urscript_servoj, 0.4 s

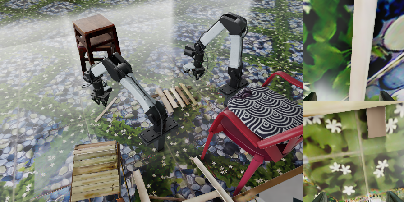R joints 17 102 46 -34 0 -51, 247 -214 124, -1 -1 -100, 93 -37 -1, 45. L joints 15 148 107 -50 -1 73, 448 411 63, -2 2 -100, -85 -53 1, 46. Camera -552 726 1049, 59 -41 -70, -58 -81 -1
servoj([0.3010, 1.7778, 0.7991, -0.6013, 0.0056, -0.8907]) # right
rq_move(137) # right
servoj([0.2583, 2.5779, 1.8693, -0.8793, -0.0237, 1.2713]) # left
rq_move(135) # left

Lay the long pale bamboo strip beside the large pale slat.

rq_move(136) # right
servoj([0.2471, 2.5909, 1.8829, -0.8945, -0.0065, 1.3144]) # left
rq_move(136) # left
